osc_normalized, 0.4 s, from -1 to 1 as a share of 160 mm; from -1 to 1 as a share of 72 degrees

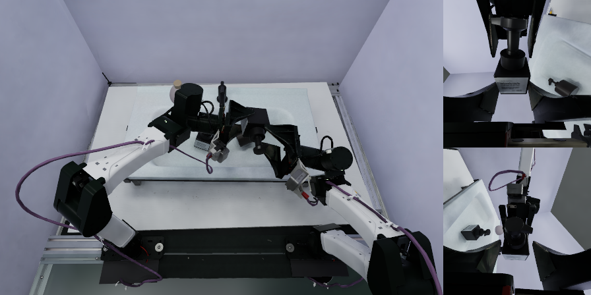R 248 -107 302, 13 98 16, 9 -17 98, 70. L 305 -66 302, -9 -98 -17, -11 18 -98, 64. Camera -112 12 854, 51 0 -86, 0 -100 0

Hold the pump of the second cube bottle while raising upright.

[-0.026, 0.076, 0.039, 0.007, -0.009, 0.023, -0.45, -0.011, 0.001, -0.005, -0.002, 0.000, -0.003, -0.03]
